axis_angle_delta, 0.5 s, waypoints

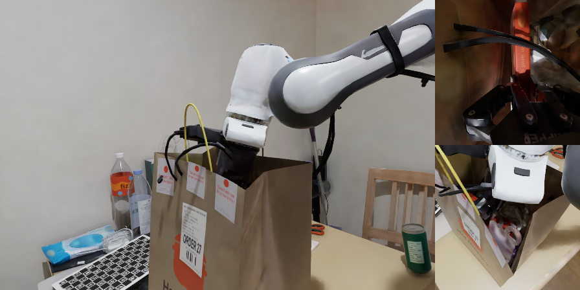R 612 137 252, 15 24 -96, 13 -97 -22, 24. Camera 170 457 491, 80 -58 -15, -59 -80 -4

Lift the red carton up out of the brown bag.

position: -0.5 -0.6 5.7; rotation: 0.01 -0.24 0.97 7.5; gripper: 2.3
